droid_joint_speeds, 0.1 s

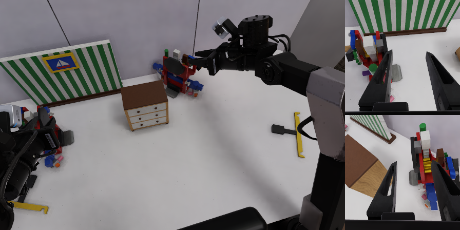R joints 8 117 -91 1 36 -5, 508 -162 197, 63 68 -38, 65 -73 -22, 40. L joints -13 86 -47 -18 4 -3, 401 258 193, 91 -13 -40, -13 -99 4, 39. Camera 58 25 663, 51 -13 -85, -26 -97 0

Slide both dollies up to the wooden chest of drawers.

[-0.02, 0.03, -0.01, -0.10, -0.02, -0.35, 0.57, 0.03, -0.14, 0.21, -0.16, 0.37, 0.01, 0.57]
